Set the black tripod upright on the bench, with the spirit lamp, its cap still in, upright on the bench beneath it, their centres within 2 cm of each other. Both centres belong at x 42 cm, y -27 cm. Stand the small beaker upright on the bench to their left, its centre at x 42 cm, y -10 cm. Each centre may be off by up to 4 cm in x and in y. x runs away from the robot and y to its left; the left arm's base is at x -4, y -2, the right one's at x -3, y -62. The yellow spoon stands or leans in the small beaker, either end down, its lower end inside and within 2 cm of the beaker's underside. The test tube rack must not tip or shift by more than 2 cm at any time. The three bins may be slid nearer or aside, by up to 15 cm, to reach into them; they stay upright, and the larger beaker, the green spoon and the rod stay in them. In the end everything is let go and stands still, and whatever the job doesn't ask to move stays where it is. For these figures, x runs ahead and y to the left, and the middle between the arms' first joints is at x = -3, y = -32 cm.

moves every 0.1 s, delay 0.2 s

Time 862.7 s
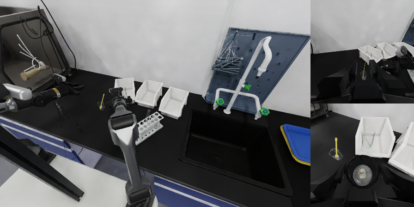C542 R439658430476565572595501531088 L390617424546525585588501452029

R498500498 L504515508495500501500
R498500498 L504515508496500502500
R498499498 L504515508496500502500
R499491496 L504515508496500502500
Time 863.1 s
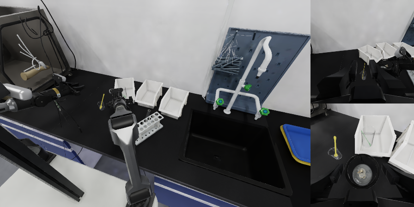C542 R439659430477566572595500531098 L390617424547525585587501451029

R499483494 L504515508496499502500
R501471489 L503515508496499502500
R503458485 L503515508496499502500
R505453478 L504515508496500502500
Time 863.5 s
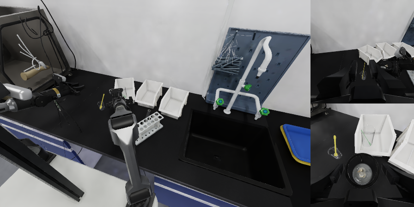C542 R439658429477567571595500531098 L390617424547525585587501452029

R507455472 L504515508496500502500
R508467472 L504515508496500502500
R507480474 L504515508496500502500
R506489479 L504515508496500502500
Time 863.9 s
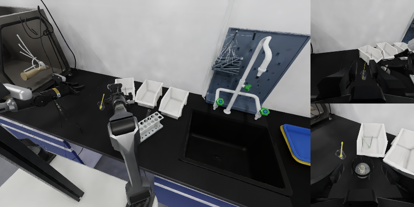C542 R441645423476565572595500531098 L390617424547525585588501452029

R504493483 L504515508495500501500
R503494487 L504515508495500501500
R502496491 L504515508496500502500
R502497491 L503515508496499502500
